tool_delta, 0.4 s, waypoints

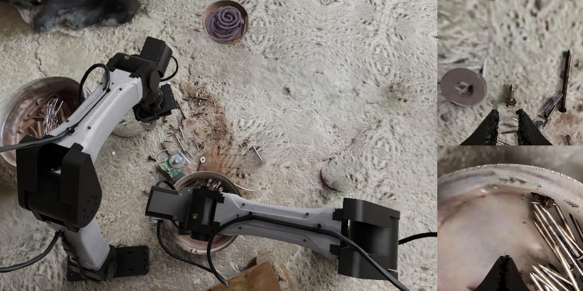R -68 744 15, -19 98 1, 4 0 100, 3. L -155 747 271, 1 100 3, 94 -2 33, 17. Camera 794, 0 97 24, 100 0 0

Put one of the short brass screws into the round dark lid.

R495500521500496503497 L492498510502496500499
